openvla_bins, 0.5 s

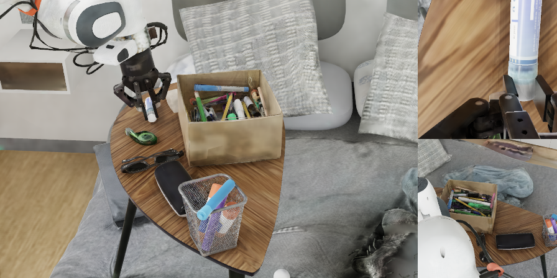R -134 -60 1638, 19 83 53, 97 -24 3, 21. Camera 820, -1 -86 -52

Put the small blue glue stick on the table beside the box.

128 128 128 129 128 128 0
